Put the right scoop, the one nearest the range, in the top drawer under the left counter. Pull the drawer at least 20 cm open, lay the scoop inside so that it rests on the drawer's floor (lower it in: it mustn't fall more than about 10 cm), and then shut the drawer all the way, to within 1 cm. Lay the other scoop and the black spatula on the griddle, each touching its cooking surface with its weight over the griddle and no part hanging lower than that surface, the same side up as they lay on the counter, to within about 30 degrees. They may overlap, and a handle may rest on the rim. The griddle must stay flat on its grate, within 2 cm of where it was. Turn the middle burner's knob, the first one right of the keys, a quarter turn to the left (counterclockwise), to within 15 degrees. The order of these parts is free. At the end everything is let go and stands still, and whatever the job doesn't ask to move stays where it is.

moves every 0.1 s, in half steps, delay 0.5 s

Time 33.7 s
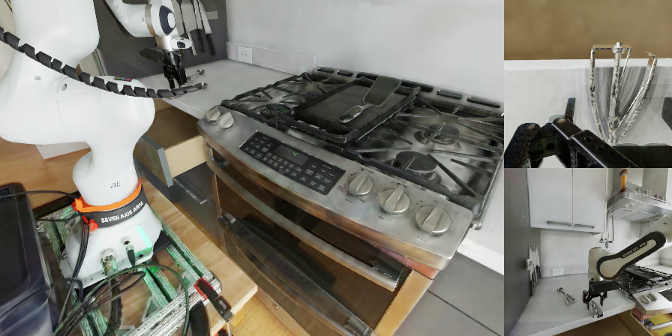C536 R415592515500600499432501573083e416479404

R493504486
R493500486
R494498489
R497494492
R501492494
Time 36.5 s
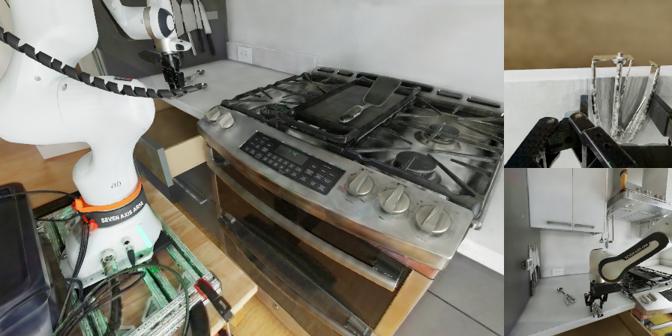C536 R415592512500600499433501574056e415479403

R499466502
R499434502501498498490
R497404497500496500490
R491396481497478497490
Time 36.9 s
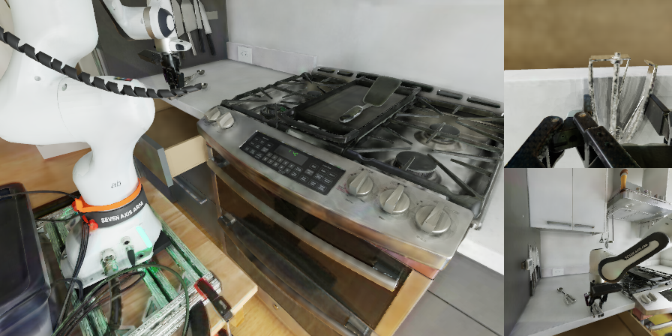C536 R415592513500600499433501574056e415478403

R485400469496462494490
R478424457496444489490
R471448452497430488490
R467470446495420487490
R466484439495414487490
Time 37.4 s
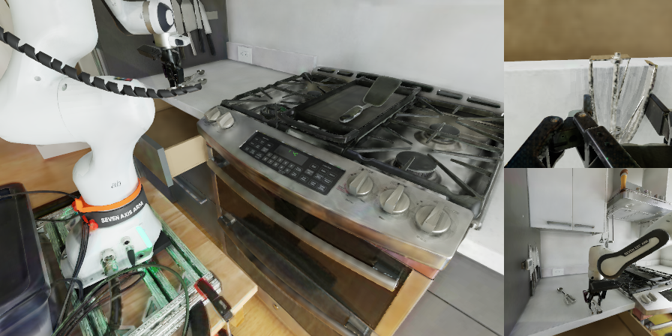C536 R414585515500600501432499573056e415477401

R466490434496410485490
R466490434498408486490
R467490437499406487490
R467490437499406487490
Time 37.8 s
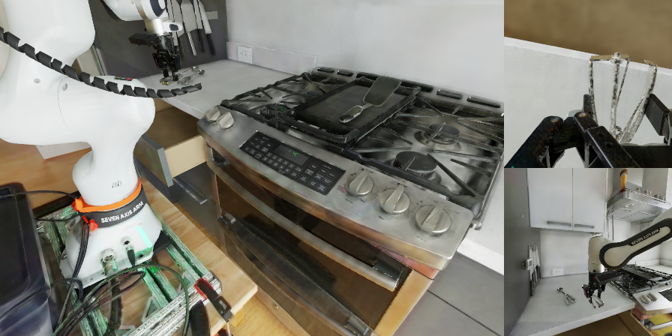C536 R410576513505600502413504550056e415474397

R469494438499408487490
R470496439501410487490
R473504442501416487490
R474510445501420487490
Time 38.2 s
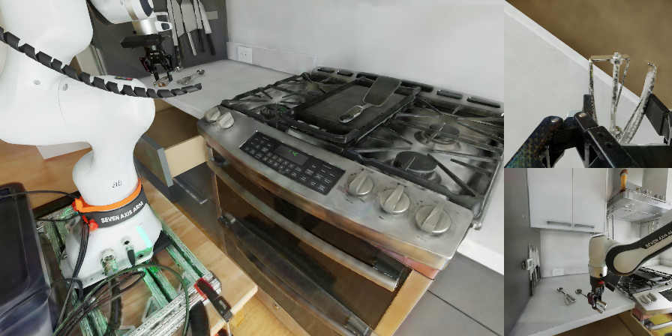C536 R405577507512599503401511508056e414472393

R479522449502430490490
R482532452502436490490
R489556460501454492490
R495574467502468495490
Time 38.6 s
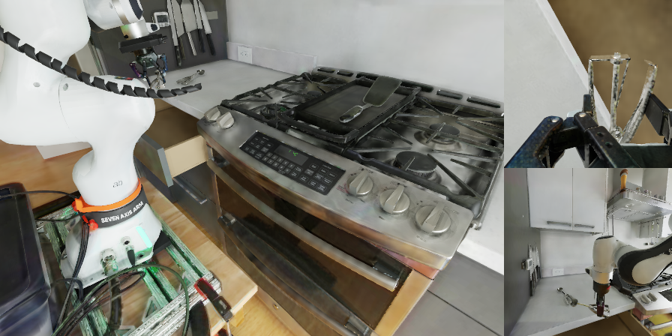C536 R399578502515598508408517465056e414469389

R498596475501480498490
R499612482501486498490
R500622489501492498490
R502626495
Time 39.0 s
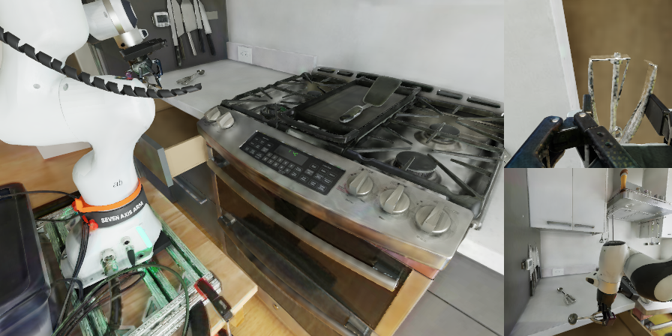C536 R396585498517598513424521439056e413469387

R503626497
R501624498
R499612497
R497598501
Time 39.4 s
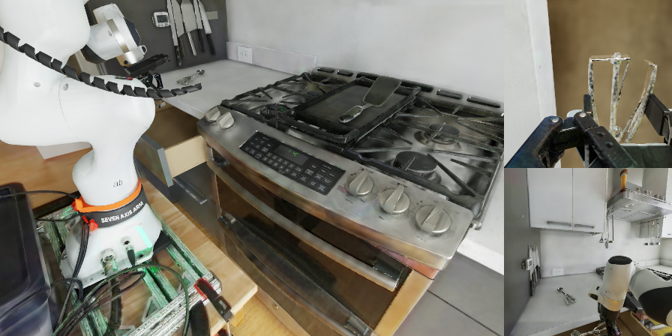C536 R395600495517598514429522433056e412472392

R496580505
R496566509
R495548511
R495534511
